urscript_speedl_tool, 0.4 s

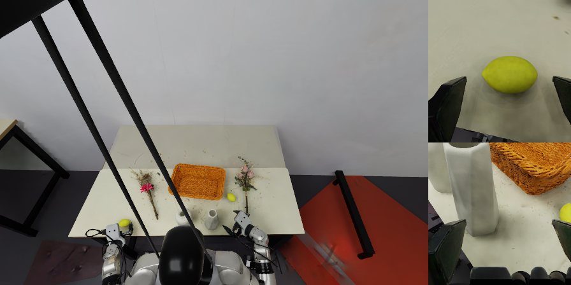R 97 911 301, -69 45 57, 63 -3 78, 82. L -421 981 286, -19 48 86, 97 -3 23, 76. Camera 1014, 2 76 64, 100 -2 0

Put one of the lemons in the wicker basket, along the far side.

speedl(in_tool([-0.003, -0.039, 0.011, 0.06, 0.09, 0.01]), a=5) # right
rq_move(0) # right
speedl(in_tool([-0.006, 0.002, 0.055, -0.01, -0.02, 0.02]), a=5) # left
rq_move(30) # left
